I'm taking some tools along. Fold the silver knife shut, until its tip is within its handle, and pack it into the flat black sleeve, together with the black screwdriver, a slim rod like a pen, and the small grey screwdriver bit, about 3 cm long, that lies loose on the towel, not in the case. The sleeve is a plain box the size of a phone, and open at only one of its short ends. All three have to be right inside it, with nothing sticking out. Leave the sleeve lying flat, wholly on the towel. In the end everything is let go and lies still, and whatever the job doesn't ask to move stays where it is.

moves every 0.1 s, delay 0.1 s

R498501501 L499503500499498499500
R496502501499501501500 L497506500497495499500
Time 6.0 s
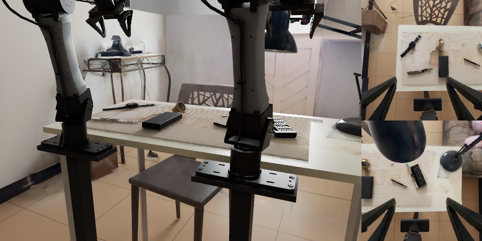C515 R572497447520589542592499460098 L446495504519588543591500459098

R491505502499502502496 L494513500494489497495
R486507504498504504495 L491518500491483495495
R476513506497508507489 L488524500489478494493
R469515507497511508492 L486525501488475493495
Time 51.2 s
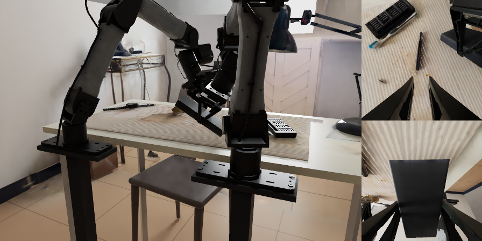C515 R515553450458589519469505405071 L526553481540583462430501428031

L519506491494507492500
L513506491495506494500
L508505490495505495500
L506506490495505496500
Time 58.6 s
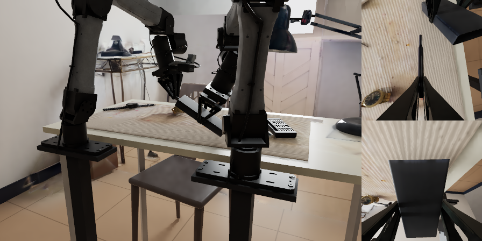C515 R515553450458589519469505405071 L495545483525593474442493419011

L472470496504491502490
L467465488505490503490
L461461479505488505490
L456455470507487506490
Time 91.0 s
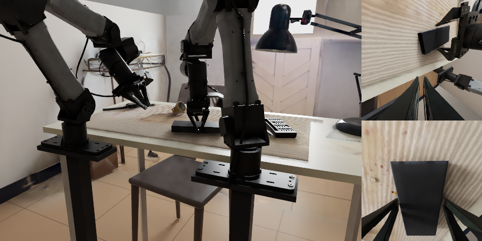C515 R514565466507600500489501401085 L475547461559579484574440471011

R501502497
R500501498
hold
hold
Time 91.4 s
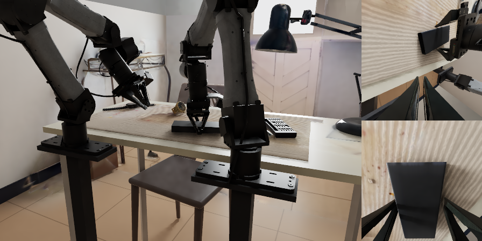C515 R515566465508600499489500401085 L475547461559579484574440471011

hold
hold
R499494500
R499488500
R499479500
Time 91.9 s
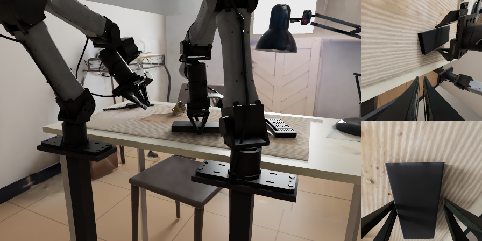C515 R515566464509600498489498401085 L475547461559579484574440471011

R499470501
R498458500501500501500
R498448498501500501500
R497441502502500501500
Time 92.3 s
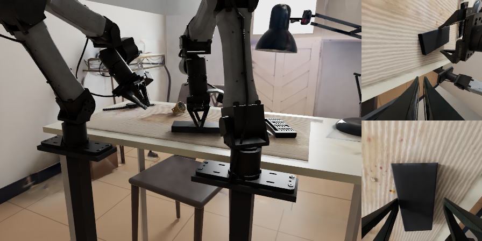C515 R515560464509599496489497401085 L475547461559579484574440471011

R496440503504500502500
R498457501503500501500
R500473497
R500485496
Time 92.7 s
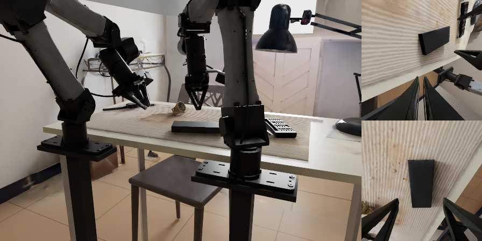C515 R514547465509600497489498401086 L475547461558580484574440471011

R500488499
R499488502503500501500
R499489504504500502500
R499490504504500502500
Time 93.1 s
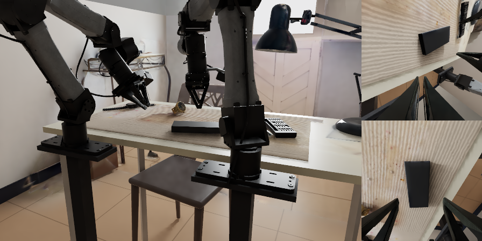C515 R514546464509600496489497401086 L475547461558580484574440471011

R499495503
R499499502
R499501502
hold
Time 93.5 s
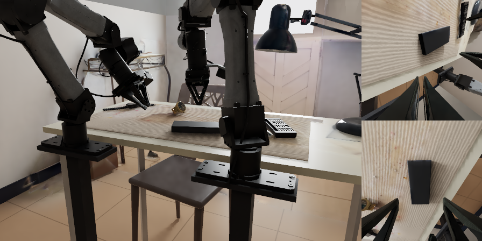C515 R514543465508600499489500401086 L475547461558580484574440471011

hold
hold
hold
hold
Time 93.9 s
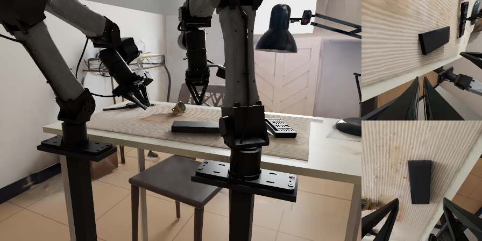C515 R514543465508600499489500401086 L475547461558580484574440471011

hold
hold
hold
hold
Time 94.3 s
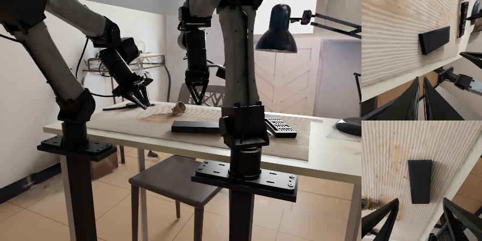C515 R514543465508600499489500401086 L475547461558580484574440471011

hold
hold
hold
hold
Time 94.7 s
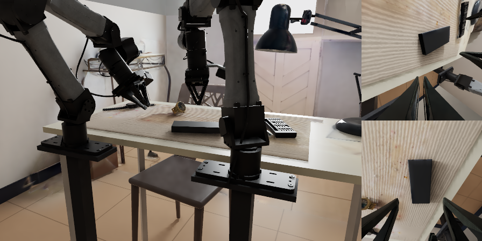C515 R513543465507600500489500401086 L475547461558580484574440471011

done
